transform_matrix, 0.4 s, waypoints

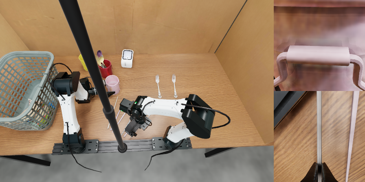R 98 -90 66, 0 -6 -100, 68 74 -4, 4. L 390 99 35, 32 -93 -14, -94 -33 2, 88. Camera -181 -49 852, 55 -3 -84, -4 -100 1
right matrix: -0.736 0.677 0.001 0.098 0.675 0.735 -0.057 -0.090 -0.039 -0.041 -0.998 0.066; gripper: 0.004
left matrix: 0.064 -0.944 0.325 0.390 -0.131 -0.330 -0.935 0.099 0.989 0.017 -0.145 0.035; gripper: 0.088

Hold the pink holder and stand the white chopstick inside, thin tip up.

right matrix: -0.745 0.667 0.002 0.099 0.667 0.745 -0.005 -0.080 -0.005 -0.002 -1.000 0.088; gripper: 0.000
left matrix: 0.063 -0.944 0.325 0.390 -0.131 -0.330 -0.935 0.099 0.989 0.016 -0.145 0.035; gripper: 0.082
